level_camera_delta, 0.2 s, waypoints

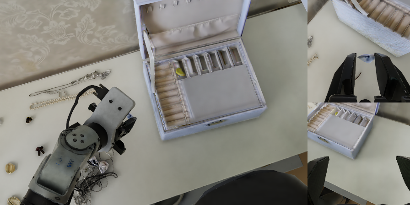R 313 566 173, -57 57 59, 74 5 67, 82. L -52 686 195, 46 71 53, 76 0 -65, 22. Camera 769, 0 95 31, 100 0 0

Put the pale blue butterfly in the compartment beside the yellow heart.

L564481534503483498489
